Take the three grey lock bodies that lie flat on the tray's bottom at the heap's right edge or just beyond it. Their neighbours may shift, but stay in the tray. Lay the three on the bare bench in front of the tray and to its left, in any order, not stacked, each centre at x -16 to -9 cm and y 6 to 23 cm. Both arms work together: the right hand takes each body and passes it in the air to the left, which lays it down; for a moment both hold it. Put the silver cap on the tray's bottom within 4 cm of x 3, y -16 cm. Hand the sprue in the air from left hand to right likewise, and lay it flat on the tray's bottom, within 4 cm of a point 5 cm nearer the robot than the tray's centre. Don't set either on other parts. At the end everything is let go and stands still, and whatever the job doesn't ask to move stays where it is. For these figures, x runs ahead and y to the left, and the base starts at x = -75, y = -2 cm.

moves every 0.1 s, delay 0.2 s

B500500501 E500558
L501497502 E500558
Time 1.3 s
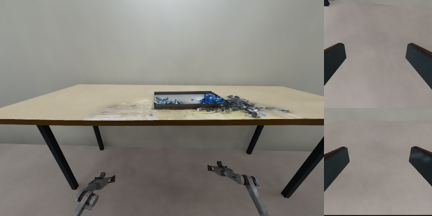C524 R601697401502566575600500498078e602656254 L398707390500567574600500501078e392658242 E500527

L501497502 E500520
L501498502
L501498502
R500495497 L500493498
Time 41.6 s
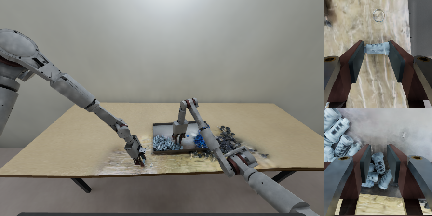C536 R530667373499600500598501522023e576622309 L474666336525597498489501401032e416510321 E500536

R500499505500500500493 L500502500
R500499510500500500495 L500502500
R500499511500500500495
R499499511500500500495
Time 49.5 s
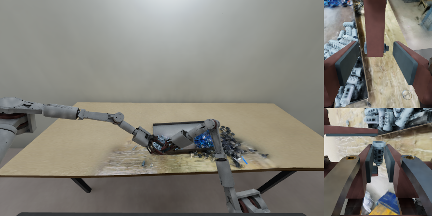C536 R503651347436576509575565489015e578646279 L504650347576564489486501401047e371557326 E500536

L500500500500500500464
L500500500500500500469
L500499500500500500469
L500500500500500500469
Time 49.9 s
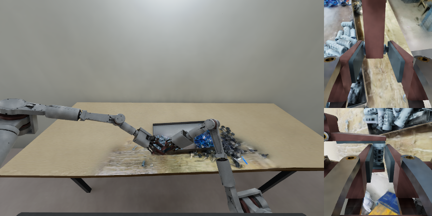C536 R503651347436576509576564489015e579646279 L505651346576564489486500401032e372558326 E500536

R500499500500500500514
R500499500500500500513
R500499500500500500511
hold
hold
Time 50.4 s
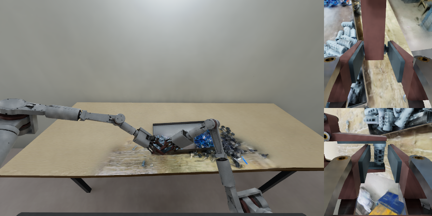C536 R503651347436576510576565489026e579646279 L505651346576564489486500401032e372558326 E500536

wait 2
R503496499
R506492499
R507490499
R508489499
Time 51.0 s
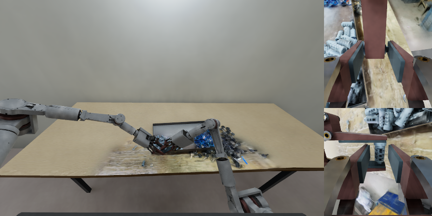C536 R504650347436576509576565489026e579646280 L505651346576564489486500401032e372558326 E500536

R505493500
R507497503500501497500 L494501499500500503490
R511498505499501495500 L488502497501500505490
R509497505499500496500 L490501498501500504490
